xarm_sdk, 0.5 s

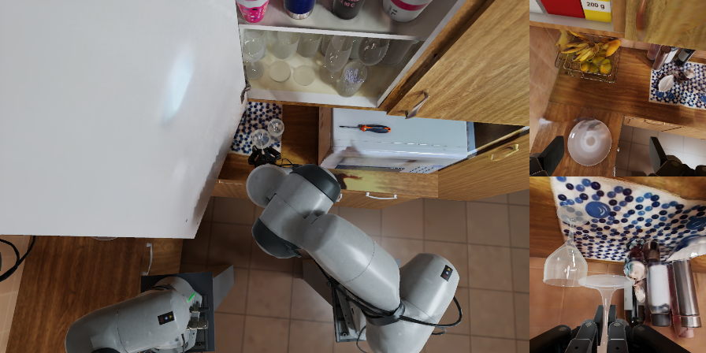R 542 -7 196, 88 11 -47, -13 99 0, 10. L 345 526 760, 47 1 -88, 2 -100 0, 89. Camera 160 4 1496, 19 -1 -98, -6 -100 0
right.set_servo_cartesian([541.7, -6.8, 195.8, -179.7, 62.0, -172.5])
right.set_gripper_position(92)
left.set_servo_cartesian([345.4, 526.1, 760.3, -180.0, -28.1, 0.9])
left.set_gripper_position(847)

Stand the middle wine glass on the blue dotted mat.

right.set_servo_cartesian([556.8, 11.6, 131.2, -179.8, 61.7, -171.4])
right.set_gripper_position(0)
